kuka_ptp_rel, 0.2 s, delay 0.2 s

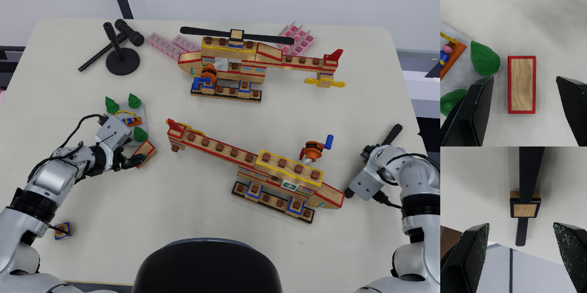R joints -45 -68 32 31 -63 -42 49, 328 -369 53, 35 -34 -87, 67 75 -2, 55. L joints -45 71 -43 8 -54 30 -32, 347 193 62, 51 -49 -71, -69 -72 1, 54. Camera 63 -5 700, 42 1 -91, 1 -100 0

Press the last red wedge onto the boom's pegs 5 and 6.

R: GRIP(55.9)
L: PTP_REL {A1 0.34, A2 -1.67, A3 -0.59, A4 1.93, A5 1.09, A6 -1.50, A7 -0.03}
L: GRIP(55.1)
